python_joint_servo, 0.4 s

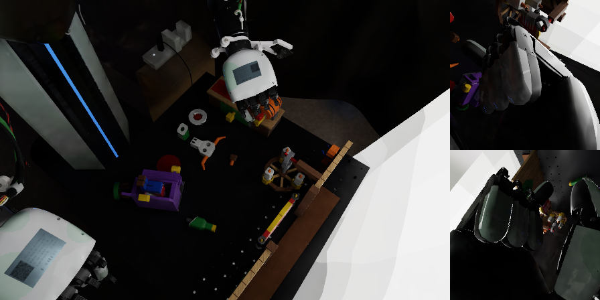R joints 28 -34 48 -29 -53 -50, 429 -281 215, -1 42 -91, -100 -2 0, 23, tips 38 96 70, 40 48 74, 24 75 5, 40 72 -8, 55 71 -20. L joints 21 -48 45 95 11 -17, 430 139 105, -4 -17 -99, 80 -60 7, 23, tips 18 -97 80, 18 -47 81, 14 -73 18, 31 -74 7, 48 -74 -3. Camera 628 -214 665, -28 38 -88, 80 59 0
right.servo_j([0.484, -0.585, 0.838, -0.504, -0.933, -0.880])
right.gripper.move(0.023)
right.move_thumb(0.038, 0.096, 0.070)
right.move_index(0.040, 0.048, 0.074)
right.move_middle(0.024, 0.075, 0.005)
right.move_ring(0.040, 0.072, -0.008)
right.move_little(0.055, 0.071, -0.020)
left.servo_j([0.368, -0.830, 0.788, 1.659, 0.198, -0.305])
left.gripper.move(0.023)
left.move_thumb(0.018, -0.097, 0.080)
left.move_index(0.018, -0.047, 0.081)
left.move_middle(0.014, -0.073, 0.018)
left.move_ring(0.031, -0.074, 0.007)
left.move_little(0.048, -0.074, -0.003)

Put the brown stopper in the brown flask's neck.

right.gripper.move(0.028)
right.move_thumb(0.038, 0.095, 0.069)
left.servo_j([0.362, -1.050, 0.754, 1.518, 0.713, -0.306])
left.gripper.move(0.028)
